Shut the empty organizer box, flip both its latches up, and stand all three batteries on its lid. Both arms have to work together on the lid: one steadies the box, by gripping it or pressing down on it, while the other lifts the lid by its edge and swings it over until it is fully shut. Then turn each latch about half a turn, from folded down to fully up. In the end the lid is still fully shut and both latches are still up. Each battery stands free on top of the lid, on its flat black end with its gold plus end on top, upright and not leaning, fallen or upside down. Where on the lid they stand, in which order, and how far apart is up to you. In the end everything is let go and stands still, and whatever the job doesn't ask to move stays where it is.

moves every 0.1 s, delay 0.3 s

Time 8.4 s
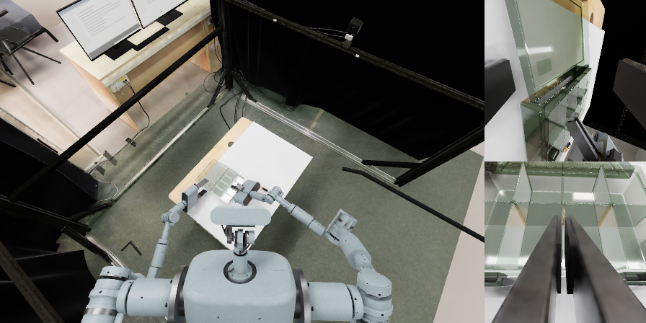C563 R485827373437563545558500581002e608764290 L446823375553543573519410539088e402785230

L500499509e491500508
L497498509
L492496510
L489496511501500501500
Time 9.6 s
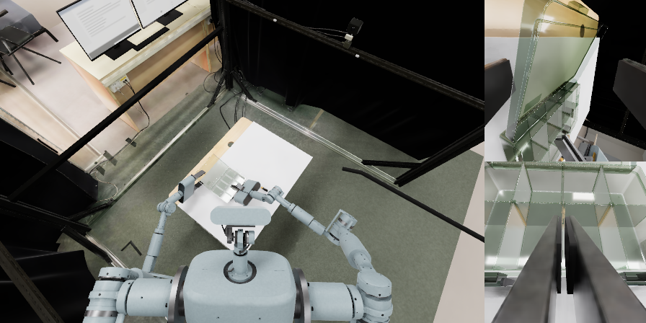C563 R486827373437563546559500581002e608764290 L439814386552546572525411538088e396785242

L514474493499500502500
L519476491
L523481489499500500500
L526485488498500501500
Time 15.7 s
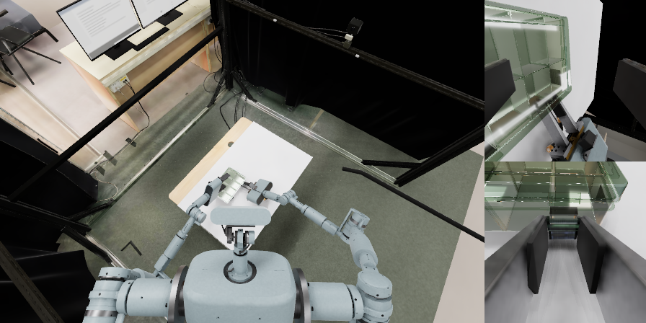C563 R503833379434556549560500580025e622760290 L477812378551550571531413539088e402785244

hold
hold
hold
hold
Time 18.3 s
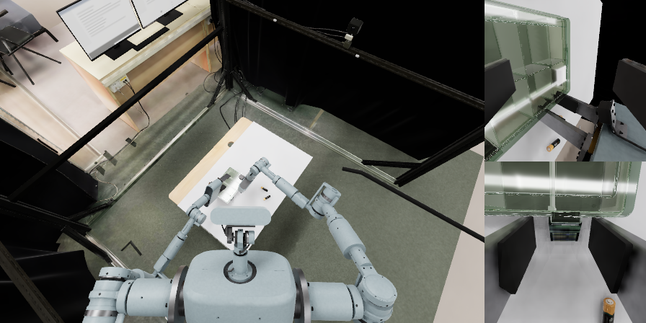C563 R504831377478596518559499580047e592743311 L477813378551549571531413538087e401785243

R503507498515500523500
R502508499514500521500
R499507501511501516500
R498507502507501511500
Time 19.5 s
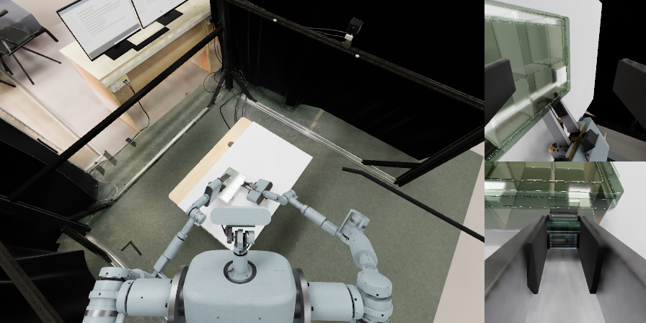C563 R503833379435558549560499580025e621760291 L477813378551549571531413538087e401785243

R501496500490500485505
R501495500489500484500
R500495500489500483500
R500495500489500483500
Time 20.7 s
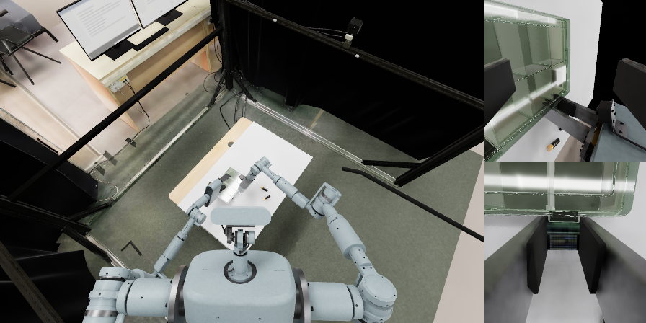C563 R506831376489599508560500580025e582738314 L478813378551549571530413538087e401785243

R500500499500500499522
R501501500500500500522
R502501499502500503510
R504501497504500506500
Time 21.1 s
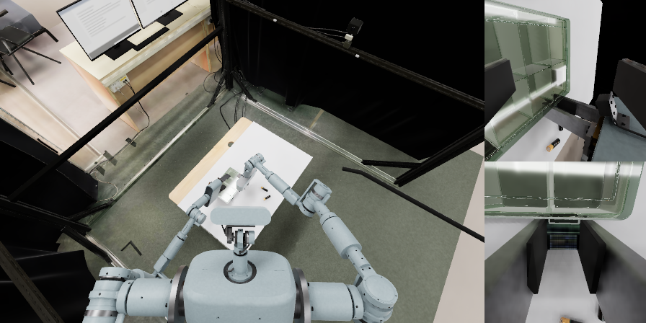C563 R506831376495600505560499580037e574734315 L478813378551549571530413538087e401785243

R510503494508500512500
R513504492512500516500
R518508490512500517500
R516508491512500518500
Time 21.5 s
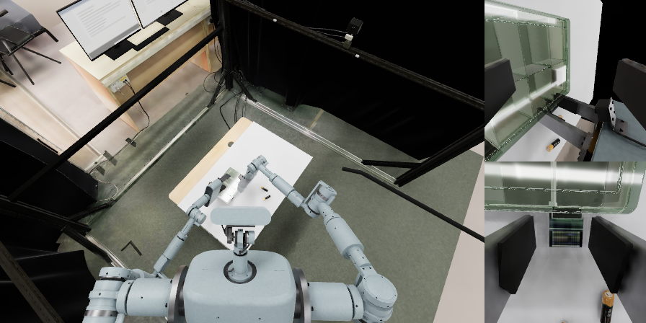C563 R506831376484598513559499581047e587740312 L478813378551549571530413538087e401785243

R514508493508501513500
R510507494505501508500
R504503497503500503460
R502501499500500500460
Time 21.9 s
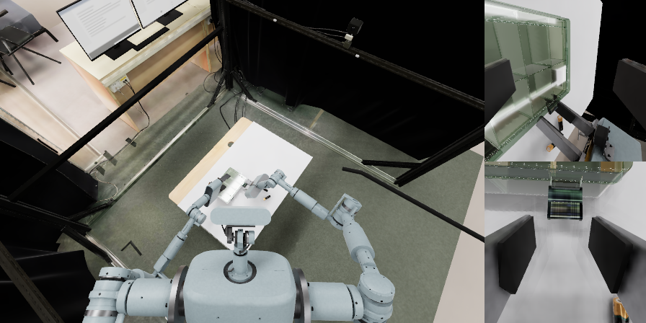C563 R512834372462588528559500581047e612751304 L478813378551549571530413538087e401785243

R500501500500501500470
R500500501500501500490
hold
hold
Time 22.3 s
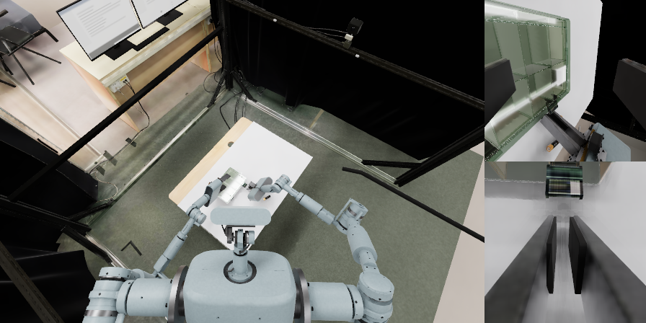C563 R512834372460586531560499580000e617753300 L478813378551549571530413538087e401785243

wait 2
R499500501
R497500502
R494499504500500501500
R492499505
R492496505503500503500
R493494505505500506500
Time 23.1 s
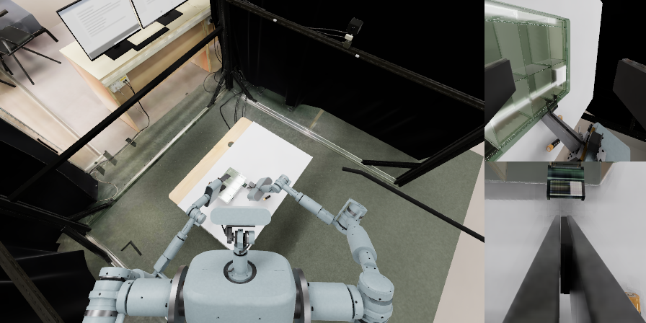C563 R511834372459586531560500580000e616754300 L478813378551549571530413538087e401785243

R494493504505500507500
R496492504505500508500
R495492503504500506500
R495494503502500503500
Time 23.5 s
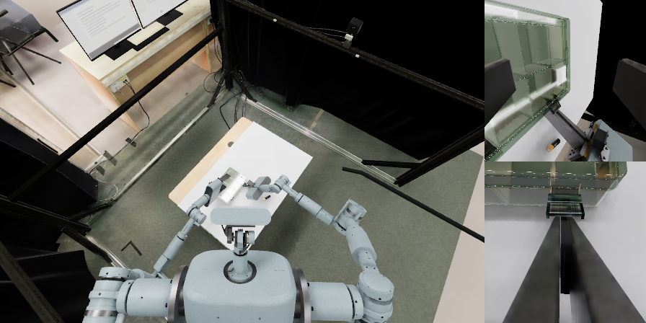C563 R507831375453581536560499580000e616755299 L478813378551549571530413538087e401785243

R494495504
R494496505
R495498504
R496499502
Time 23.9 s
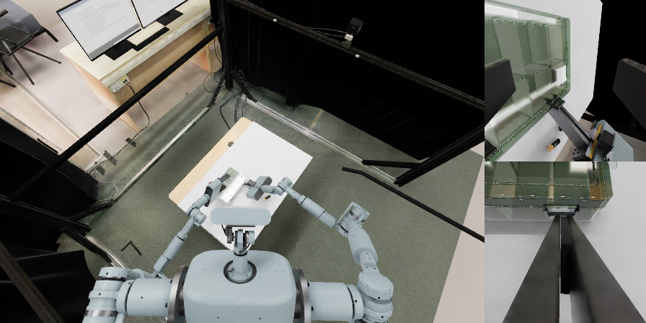C563 R506828376448576539560500580000e618756297 L478813378551549571530413538087e401785243

R501499499
R506499496
R511500492501500501500
R514500489
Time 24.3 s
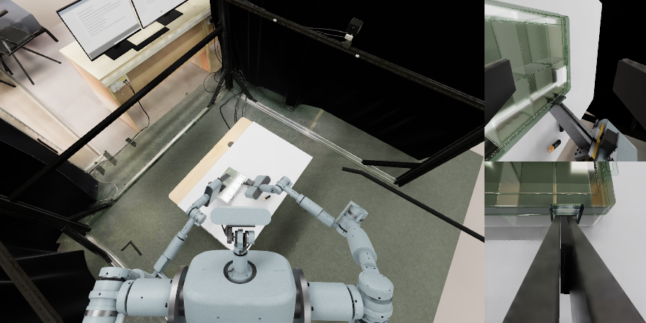C563 R504828377448576539560500580000e618756297 L477813378551549571531413538087e401785243

R507501482502500503500
R498501477503500505500
R487503467504500507540
R476502462506500509540
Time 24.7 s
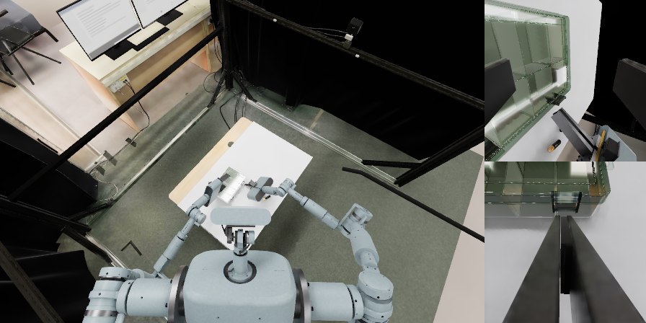C563 R508826373446573541560499580000e623758293 L477813378551549571531413538087e401785243

R472503460506500509534
R472503461505500508513
R479502470504500506500
R486502480502500505500
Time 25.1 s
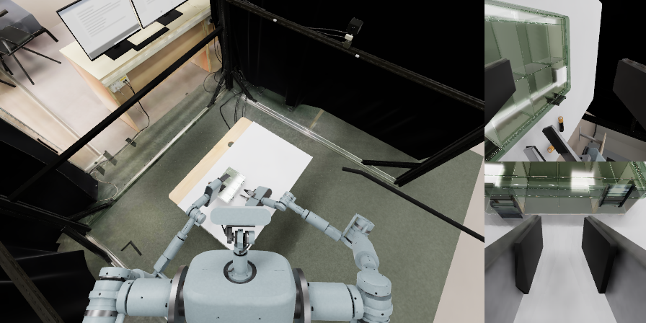C563 R500828359438563547560499580045e625765282 L477813378551549571531413538087e401785243

R494502491
R499501497
hold
hold
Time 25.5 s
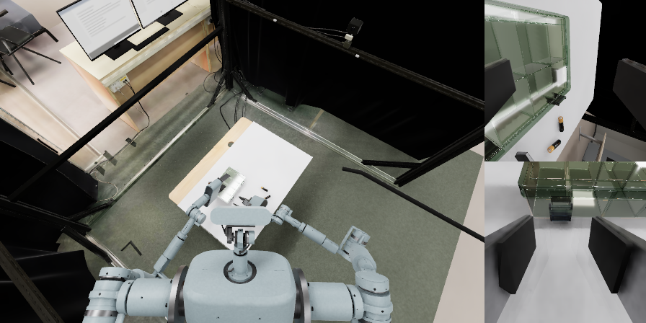C563 R493828350434557549560500580047e623771273 L477813378551549571531413538087e401785243

R498502502
R496504503
R491507505
R489510508
R488508509
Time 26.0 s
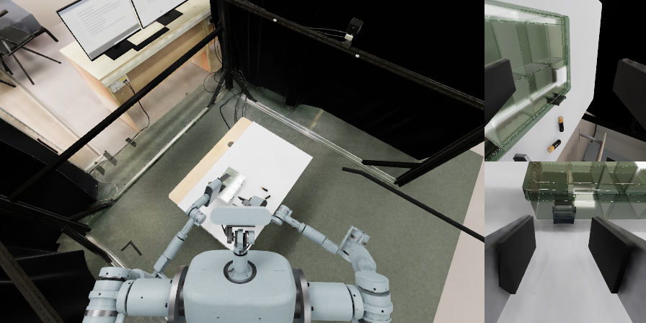C563 R492828351434556549560500580047e622771273 L477813378551549571531413538087e401785243

R488507508
R490504507
R491502506
R494501504
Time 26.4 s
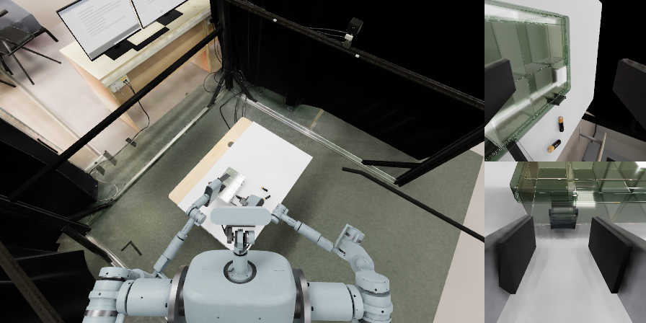C563 R488832354434556550560500580047e617771275 L477813378551549571531413538087e401785243

R496500502
R499500501500500499472
R500500500501500499472
R500500500498500497487
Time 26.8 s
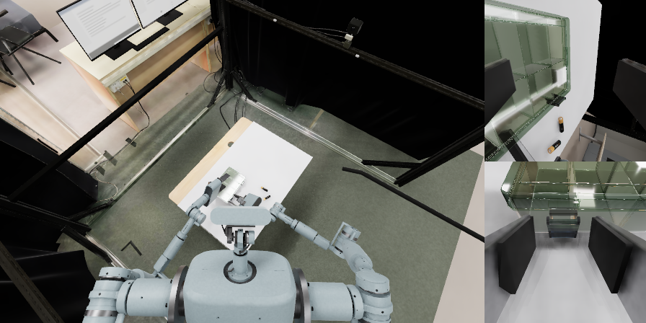C563 R485833356434556549560501580047e614771277 L477813379551549571531413538087e401785243

R500500500496500495494
R500497500493499489495
R501497499489500485495
R501494500488500483505
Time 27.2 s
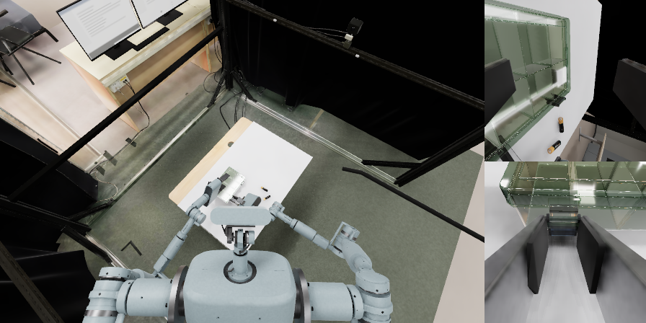C563 R486833356436561548560500580025e611770280 L477813379550549571531413538087e401785243

R500494500488500482500
R500494500488500482500
R500494500488500482500
R500495500487500482500
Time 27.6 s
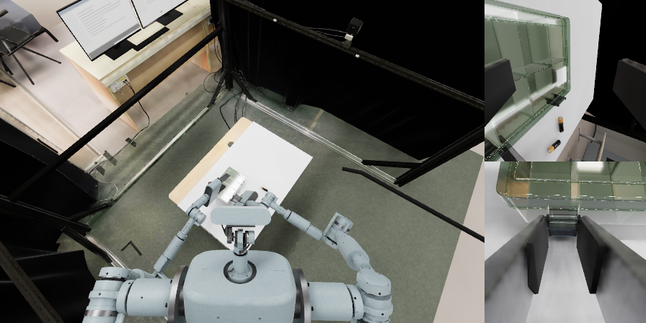C563 R487833355455582534559500580025e601764290 L477813378551549571531413538087e401785243

R500496499487500482500
R500497499490500485500
R499497500492500488500
R499499500495500493500
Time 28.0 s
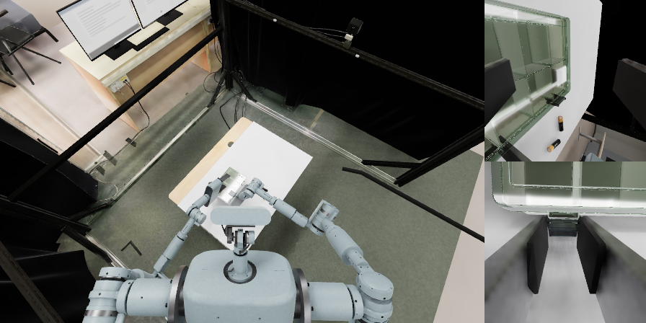C563 R488832354479597515559500581025e584755301 L477813378551549571530413538087e401785243

R499499501499500497500
R499500500500500499522
R500501500500500500522
R500500499503500504510
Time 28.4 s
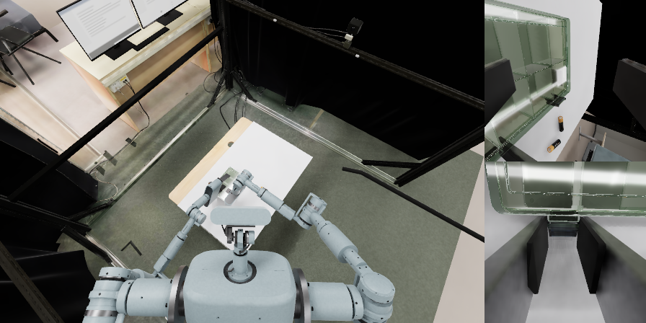C563 R488831354490599508560500580025e572748305 L477813378551549571531413538087e401785243

R501500499506500508500
R503502499511500515500
R503502499515500521500
R504503498517500523500
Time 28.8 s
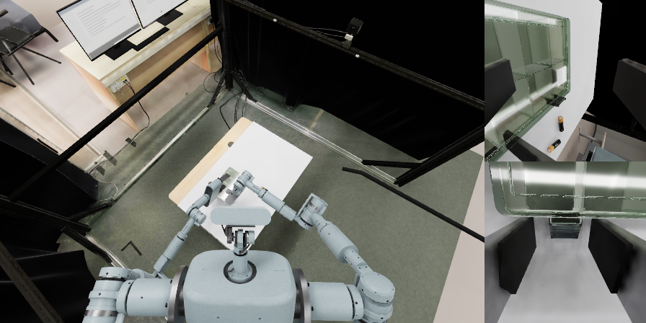C563 R487831354484598512559500581047e579752302 L477813378551549571531413538087e401785243

R505505498517500524500
R503506499516500523500e553522462
R502507499515500521500
R499507500511500516500
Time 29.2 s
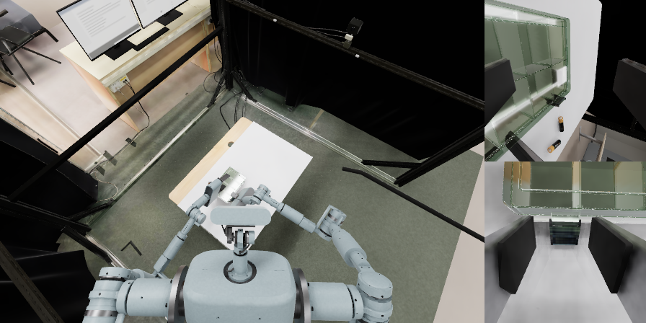C563 R486831355452580535560500580047e601764291 L477813378551549571531413538087e401785243

R498507501508500511500
R497504502504500505500
R498503501501500501500
R498500502501500500472
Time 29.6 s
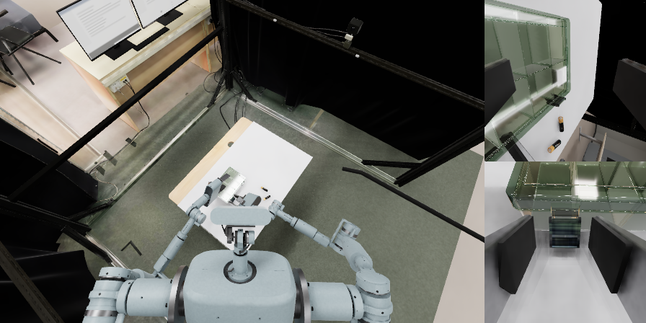C563 R485832355434558548560501580047e614770280 L477813379551549571531413537087e401785243

R500501500501500500472
R500500500498500498487
R500500500496500495494
R501498500494500490494
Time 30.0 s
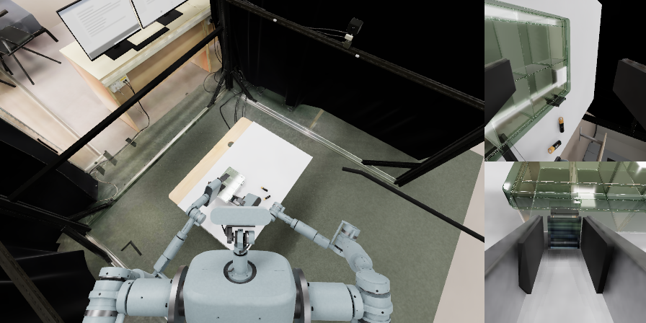C563 R485833356434556549560500580025e614770279 L477813379551549571531413538087e401785243

R501497499491500486494
R501495500490500484504
R501495500489500484500
R500495500489500484500
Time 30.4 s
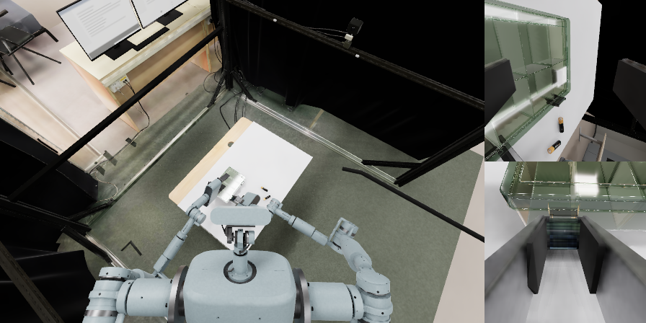C563 R486833355443570543560500580025e609768284 L477813379551549571531413538087e401785243

R500495500489500484500
R500495500489499483500
R500495500489500483500
R500496500489500484500
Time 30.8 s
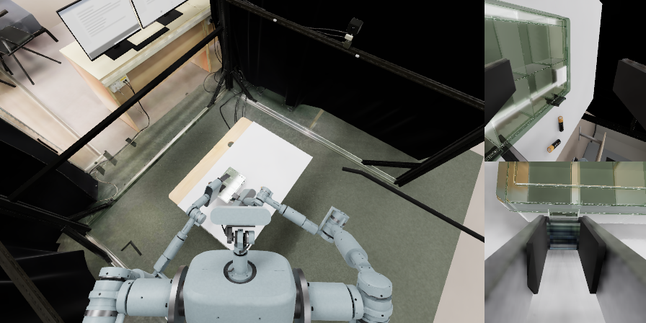C563 R487832354462588529560500580025e596760295 L477813378551549571530413538087e401785243

R500496499489500484500
R499497499491500487500
R498498500493500490500
R499500500496499494500
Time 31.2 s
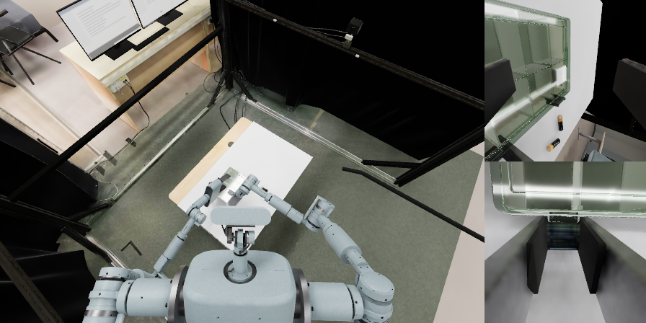C563 R488831354485598512560500580025e578751304 L478813378551549571530413538087e401785243

hold
R500500499500499499522
R501501500500499500522
R502501498502500503510
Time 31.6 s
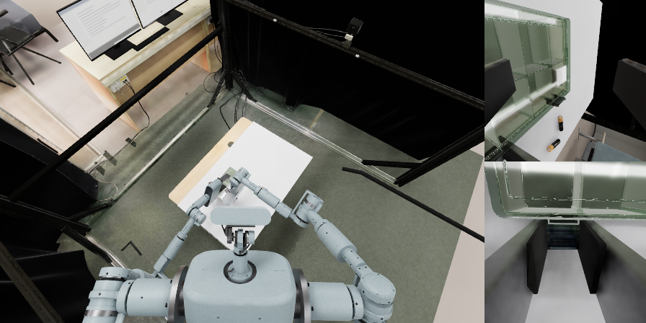C563 R488831354495600505560499580025e568744306 L477813378551549571530413538087e401785243

R505501497504500506500
R510503494508500512500
R513504492512500516500
R516508490512500517500
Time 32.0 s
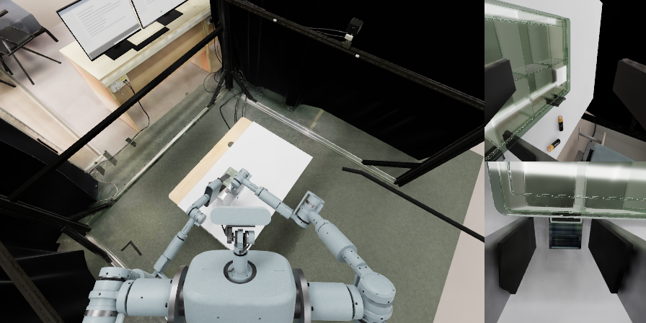C563 R488831353490599508559500581047e575748304 L477813378551549571530413538087e401785243

R515508491512500517500e566524475
R513508493509501512500e548515480
R509506494506500508500
R504503498503500504460
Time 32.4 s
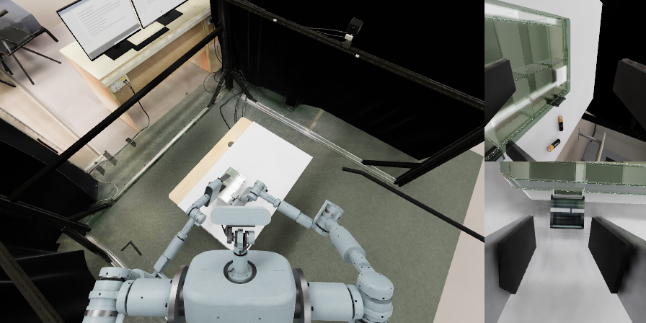C563 R492832351465590526559500581047e597759297 L477813378551549571530413538087e401785243

R503503499500500500460
R501501500500500500469
R500500500500500500490
hold
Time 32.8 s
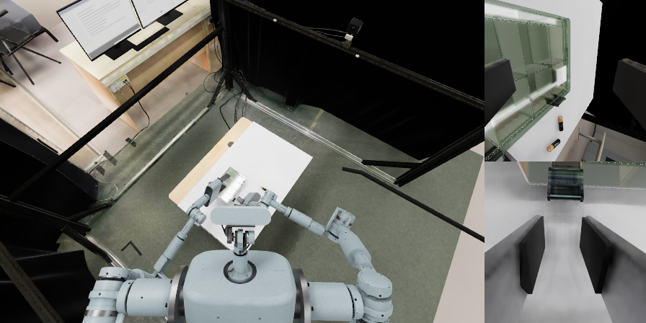C563 R494834349459586531559499580010e608763292 L477813378551549571530413538087e401785243

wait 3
R499500501
R497500502
R494499504
R492499505
R492496505502500503500
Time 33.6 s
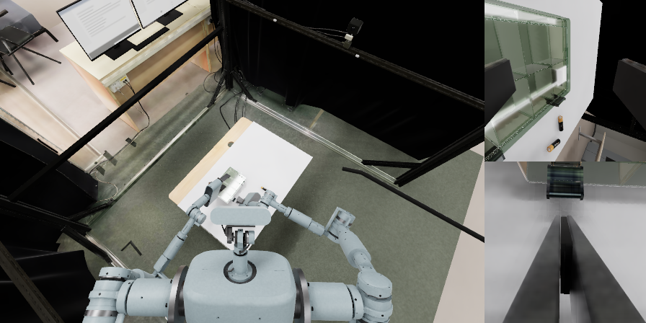C563 R494834349459586531560500580000e607762293 L477813378551549571530413538087e401785243

R493494505504500506500
R495493504505500507500
R496492503506500508500
R496492503504500506500
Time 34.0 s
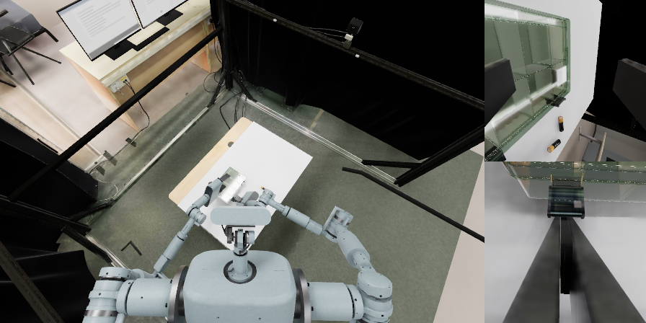C563 R490832352456583533560500580000e606763292 L477813378551549571531413538087e401785243

R496494503502500504500
R494494505
R494496505
R495498504
